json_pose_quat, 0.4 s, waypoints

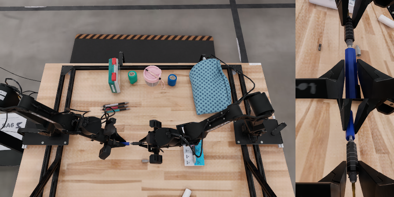R -76 41 103, 5 82 -57, 100 0 8, 13. L -74 125 97, -20 -83 -52, -95 4 30, 13. Camera -305 5 1044, 43 1 -90, 0 -100 -1
{"right": {"position": [-0.076, 0.041, 0.103], "rotation": [0.304, -0.614, -0.637, -0.353], "gripper": 0.013}, "left": {"position": [-0.074, 0.125, 0.097], "rotation": [0.432, 0.654, -0.576, 0.231], "gripper": 0.013}}

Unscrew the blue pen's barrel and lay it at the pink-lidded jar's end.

{"right": {"position": [-0.076, 0.037, 0.102], "rotation": [0.304, -0.615, -0.637, -0.352], "gripper": 0.011}, "left": {"position": [-0.074, 0.128, 0.098], "rotation": [0.426, 0.663, -0.571, 0.231], "gripper": 0.000}}
